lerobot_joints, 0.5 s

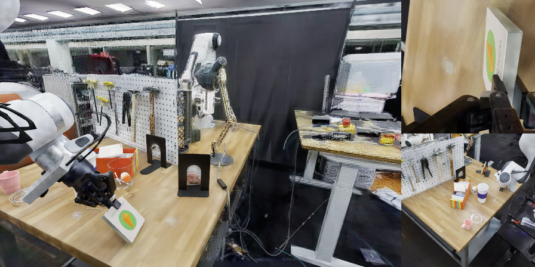R joints 7 13 -2 -151 -96 145 68, 419 -54 77, 31 -56 -77, -33 69 -64, 12. Camera 120 -478 438, 84 45 -30, 47 -88 3
{"j1.pos": 6.6, "j2.pos": 13.4, "j3.pos": -2.1, "j4.pos": -151.2, "j5.pos": -95.8, "j6.pos": 144.9, "j7.pos": 67.8, "grip.pos": 14}

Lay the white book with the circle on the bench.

{"j1.pos": 6.6, "j2.pos": 13.7, "j3.pos": -2.1, "j4.pos": -151.2, "j5.pos": -96.5, "j6.pos": 145.0, "j7.pos": 68.5, "grip.pos": 29}
